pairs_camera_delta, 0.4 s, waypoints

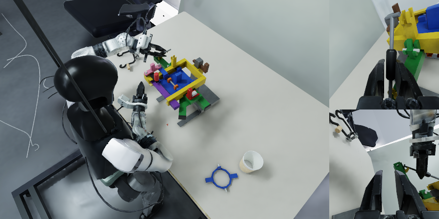R -101 -104 878, 1 -92 38, 28 -36 -89, 16. L -2 -230 837, 96 26 5, -26 96 -2, 12. Camera 824, 0 -52 -85

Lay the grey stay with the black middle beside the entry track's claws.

R: position x=+0 y=+0 z=+0 rotation rx=-0.1 ry=+0.0 rz=+0.0 grip=+1 | L: position x=+6 y=+9 z=-1 rotation rx=+1.0 ry=-0.9 rz=+0.6 grip=-12
